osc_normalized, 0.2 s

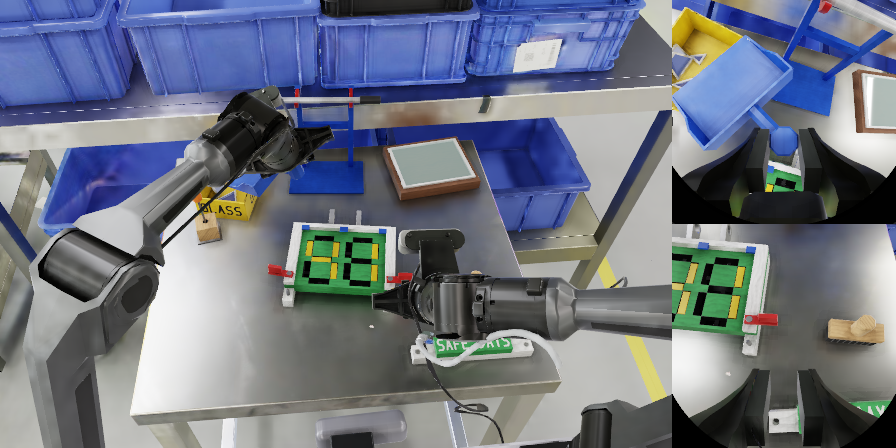R 226 -129 98, 59 -4 -80, -6 -100 1, 20. L 468 52 151, 59 -14 -79, 13 -96 26, 24. Camera -196 19 736, 67 -4 -75, -7 -100 -2

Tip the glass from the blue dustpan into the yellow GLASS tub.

[0.000, 0.000, 0.000, 0.000, 0.000, 0.000, 0.54, -0.144, -0.018, -0.072, 0.135, -0.032, -0.078, 1.00]
